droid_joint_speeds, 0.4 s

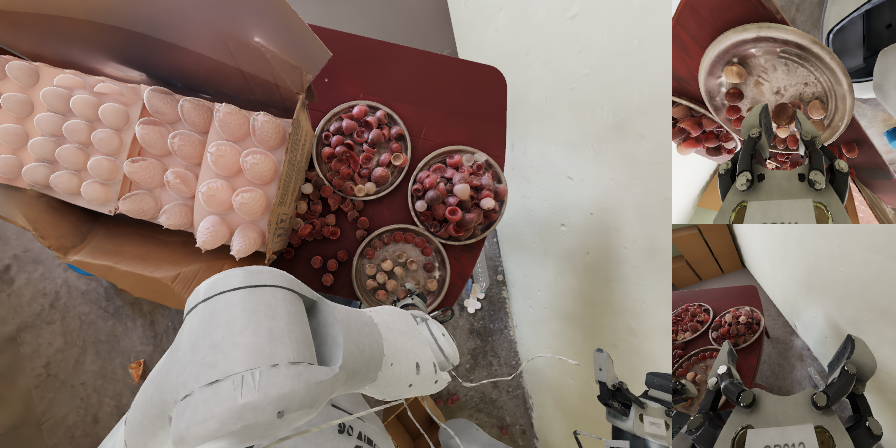R joints -80 -58 121 -130 -35 -8 79, 456 -350 297, 92 25 -29, 25 -97 -2, 126. L joints 153 94 -146 -104 -1 -10 -42, 304 -64 62, 13 -11 -99, -92 36 -16, 30. Camera 389 200 704, -3 -2 -100, 53 -85 0

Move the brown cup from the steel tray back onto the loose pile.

[0.00, 0.00, 0.00, 0.00, 0.00, 0.00, 0.00, 0.00, -0.03, -0.16, 0.05, -0.14, -0.05, 0.14, 0.00, 0.81]
